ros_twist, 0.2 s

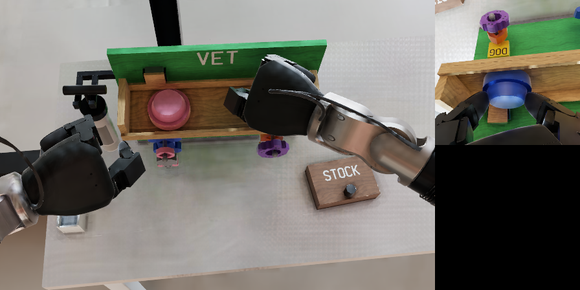R 380 -49 229, 61 -10 -79, 18 98 1, 41, tips -13 58 129, -14 108 127, -47 42 59. L 314 184 244, 78 -7 -62, -9 -100 0, 54, tips 11 52 126, 11 115 134, 45 42 55. Camera 51 56 776, 43 -4 -90, -10 -100 0

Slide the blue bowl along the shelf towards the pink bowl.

right_twist: {linear: {x: 0.002, y: 0.004, z: 0.006}, angular: {x: 0.00, y: 0.00, z: 0.00}}
right_gripper: {position: 0.018}
right_thumb: {thumb_x: 0.000, thumb_y: 0.000, thumb_z: 0.000}
right_index: {index_x: 0.000, index_y: 0.000, index_z: 0.000}
right_middle: {middle_x: 0.000, middle_y: 0.000, middle_z: 0.000}
left_twist: {linear: {x: 0.000, y: 0.000, z: 0.000}, angular: {x: 0.00, y: 0.00, z: 0.00}}
left_gripper: {position: 0.060}
left_thumb: {thumb_x: 0.000, thumb_y: 0.000, thumb_z: 0.000}
left_index: {index_x: 0.000, index_y: 0.000, index_z: 0.000}
left_middle: {middle_x: 0.000, middle_y: 0.000, middle_z: 0.000}
